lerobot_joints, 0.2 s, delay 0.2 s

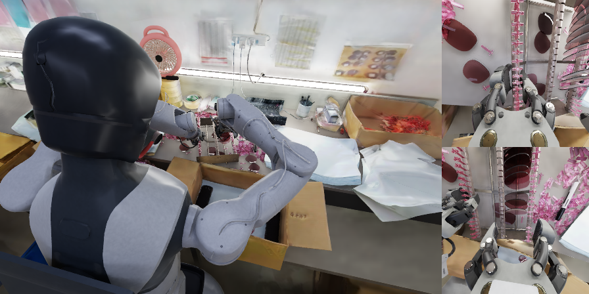R joints 13 -51 2 -90 -1 31 71, 539 -144 275, 39 15 -91, 35 -94 0, 77. L joints 144 92 -133 -82 -114 35 14, 547 -4 203, 54 -6 -84, 30 -92 26, 16. Camera -181 -279 935, 68 15 -71, 22 -98 0
{"right_j1.pos": 12.7, "right_j2.pos": -50.8, "right_j3.pos": 1.9, "right_j4.pos": -90.1, "right_j5.pos": -1.3, "right_j6.pos": 31.3, "right_j7.pos": 71.4, "right_grip.pos": 64, "left_j1.pos": 144.2, "left_j2.pos": 91.6, "left_j3.pos": -133.0, "left_j4.pos": -81.7, "left_j5.pos": -113.7, "left_j6.pos": 35.1, "left_j7.pos": 14.1, "left_grip.pos": 13}

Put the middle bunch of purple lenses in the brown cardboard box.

{"right_j1.pos": 14.3, "right_j2.pos": -53.7, "right_j3.pos": 0.0, "right_j4.pos": -86.8, "right_j5.pos": 0.5, "right_j6.pos": 33.2, "right_j7.pos": 70.3, "right_grip.pos": 65, "left_j1.pos": 144.2, "left_j2.pos": 91.6, "left_j3.pos": -133.0, "left_j4.pos": -81.7, "left_j5.pos": -113.7, "left_j6.pos": 35.1, "left_j7.pos": 14.1, "left_grip.pos": 0}
